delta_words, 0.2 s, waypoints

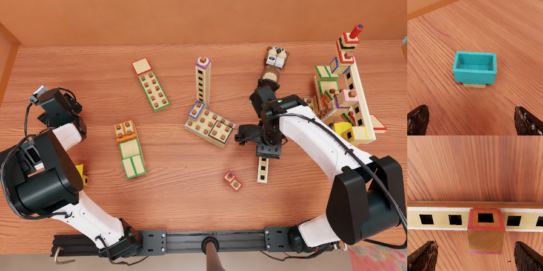R 200 723 222, 10 99 -5, 16 3 99, 57. L -509 728 366, -67 51 54, 62 -1 78, 71. Camera 796, 0 94 34, 100 0 0

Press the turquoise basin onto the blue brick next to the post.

R right 7 up 61 near 9 tipaway 10 cw 12 tipleft 4 open 1 L left 14 down 3 away 11 cw 1 open 1
